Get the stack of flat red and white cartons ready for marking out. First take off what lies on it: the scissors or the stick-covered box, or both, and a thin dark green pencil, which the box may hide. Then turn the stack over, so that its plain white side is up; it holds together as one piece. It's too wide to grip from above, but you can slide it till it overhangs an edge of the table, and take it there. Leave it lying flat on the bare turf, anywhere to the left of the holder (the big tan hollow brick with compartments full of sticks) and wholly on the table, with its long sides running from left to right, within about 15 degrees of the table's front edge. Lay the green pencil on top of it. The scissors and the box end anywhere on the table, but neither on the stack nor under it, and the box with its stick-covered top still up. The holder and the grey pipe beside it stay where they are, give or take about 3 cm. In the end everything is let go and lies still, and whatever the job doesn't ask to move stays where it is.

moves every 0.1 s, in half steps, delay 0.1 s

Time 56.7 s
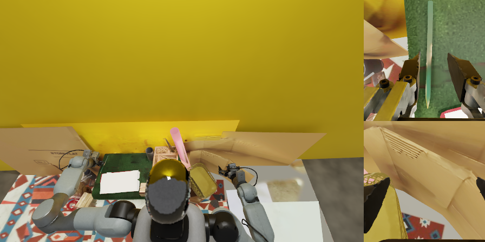C552 R578791375480556580597501524092e607747226 L342823393504590543599502487029e355720277

L496502500e504518498
Le503516496
hold
hold
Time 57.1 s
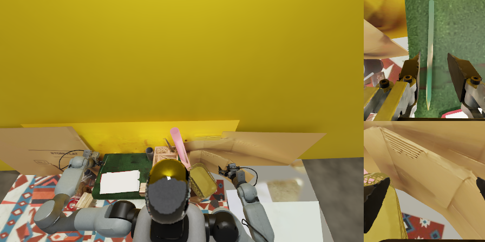C552 R578791375480556580597501524092e607747226 L342824393504590543599501487029e355722277

hold
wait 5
L500504500499500498485
L501510502499500498485
L499512503500500500489
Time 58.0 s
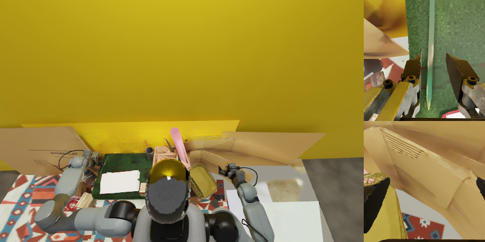C552 R578791375480556580597501524092e607747226 L341824393505590543599501487022e355723277

L501512502
L499512503
L499512503e508528498
L499512503500502500500e508530498
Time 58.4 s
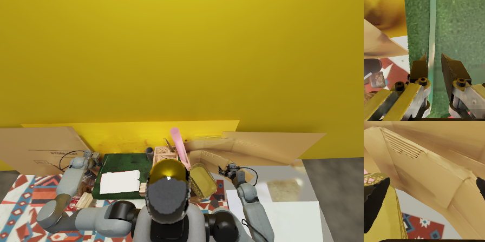C552 R578791375480556580597501524092e607747226 L341827393505590542599501487015e356726278

L502510504
L498508505
L499512503
L501512502
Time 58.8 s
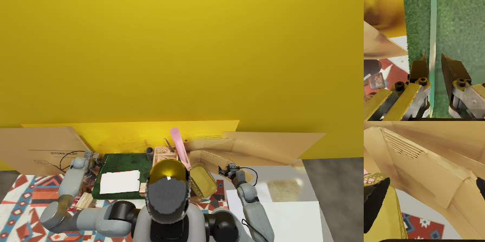C552 R578791375480556580597501524092e607747226 L341829393505590542599501487015e357730278

L501510502502502499500
L500508504e508524498
L499508503e510526497
L502504504
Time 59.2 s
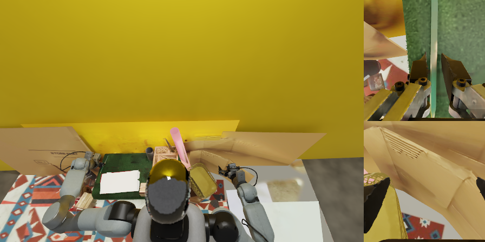C552 R578791375480556580597501524092e607747226 L341832393506590542599501485015e358733278

L499502503
L499502503
L501504502
L500500500
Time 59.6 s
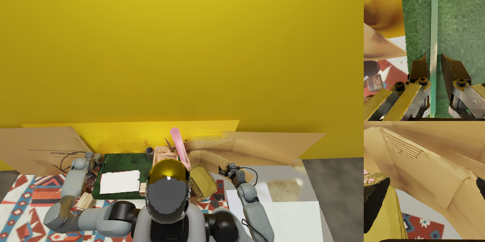C552 R578791375480556580597501524092e607747226 L341832394506590543599500486015e359735278

hold
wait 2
L500504500500500500485
L500506500500500500485
L500504500500500500491
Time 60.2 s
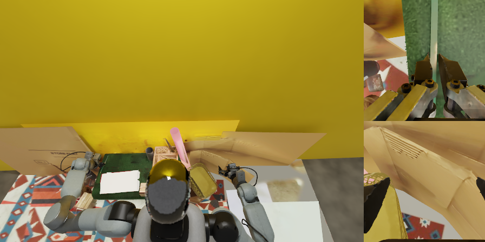C552 R578791375480556580597501524092e607747226 L341832394506590543599500486007e359735278

hold
L501488502
L501472502
L499460503
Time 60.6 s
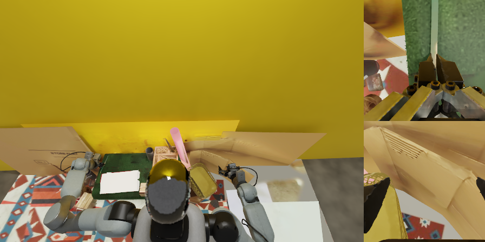C552 R578791375480556580597501524092e607747226 L341831394506590543599500486004e358733278

L499460503
L503478501
L503492501
hold
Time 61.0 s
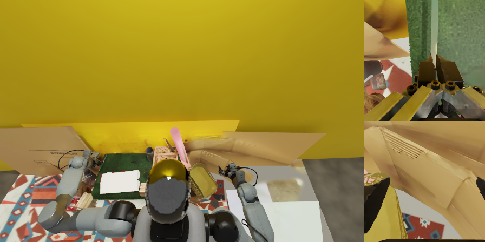C552 R578791375480556580597501524092e607747226 L341826394506590543599500486004e356727277

hold
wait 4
L508486494500504500497
L517472485500510500497
L536472473501518502497
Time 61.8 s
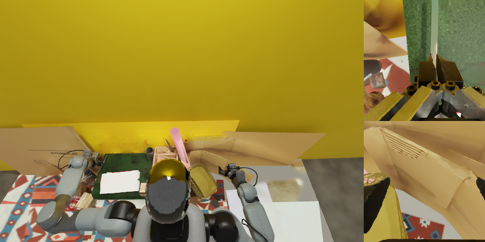C552 R578791375480556580597501524092e607747226 L342824392507590542599500484004e356724276

L551482459500524500497
L554490455500524500497e491444478
L554494455500522500497e498476465
L557498454500522500497
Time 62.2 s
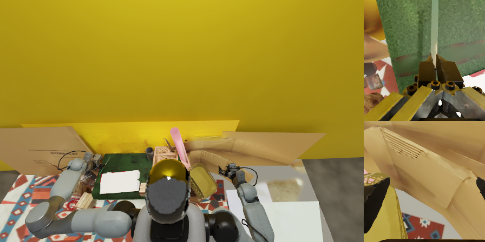C552 R578791375480556580597501524092e607747226 L351820385512590541595501469004e354714271

L558500451499522498497
L559500453499522498497e505498460
L560498455502522499497e503488465
L558500451502524499497
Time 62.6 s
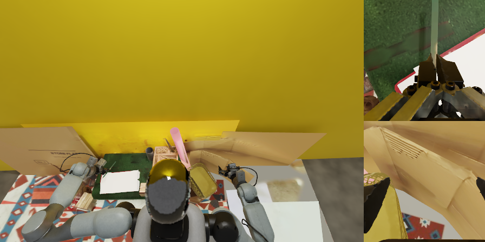C552 R578791375480556580597501524092e607747226 L362820375519590539589501454004e355715263

L557500449500524500497
L557500454500522500497
L558502455501522497497e503480479
L534502474501512497497e498478492
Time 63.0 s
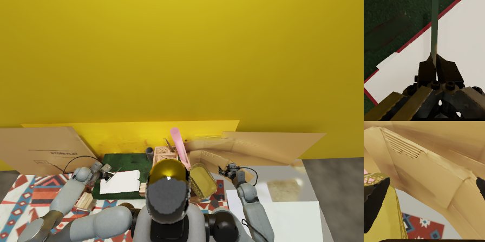C552 R578791375480556580597501524092e607747226 L374820366525590535580501440004e356714256

L523512479500508500497
L524518481501512502497
L528522475500512500497
L522518480500508500497
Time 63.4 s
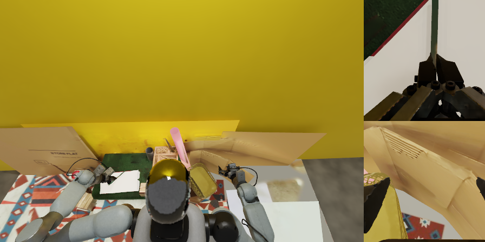C552 R578791375480556580597501524092e607747226 L380823361528590533575501434004e356711256

L516514483500506500497e496486506
L510508488e496486506
L504508496
L504510500
